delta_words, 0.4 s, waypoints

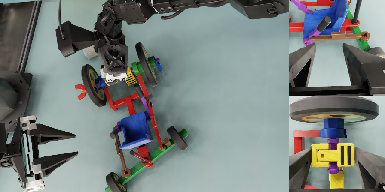R -266 615 330, -43 88 -21, -28 9 96, 50. L -324 556 131, 83 51 25, 29 0 -96, 34. Camera 707, -25 89 37, 96 27 0

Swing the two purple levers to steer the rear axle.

R right 8 down 1 near 29 tipnear 3 ccw 2 tipright 1 close 12 L away 1 tipaway 0 open 1
